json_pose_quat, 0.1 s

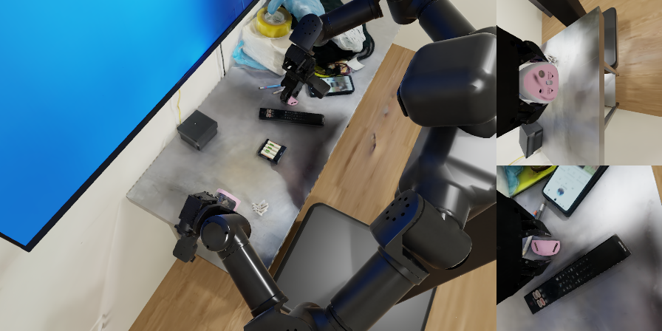R 487 -271 13, 10 -2 -100, 23 97 0, 48. L 443 260 90, -1 -51 -86, 100 0 -1, 77. Camera 174 574 1059, 25 -43 -87, -87 -50 0
{"right": {"position": [0.487, -0.271, 0.013], "rotation": [0.049, 0.115, 0.992, -0.005], "gripper": 0.048}, "left": {"position": [0.443, 0.260, 0.090], "rotation": [0.185, 0.682, 0.682, -0.190], "gripper": 0.077}}

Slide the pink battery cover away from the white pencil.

{"right": {"gripper": 0.046}, "left": {"position": [0.444, 0.260, 0.090], "rotation": [0.185, 0.681, 0.682, -0.191], "gripper": 0.063}}
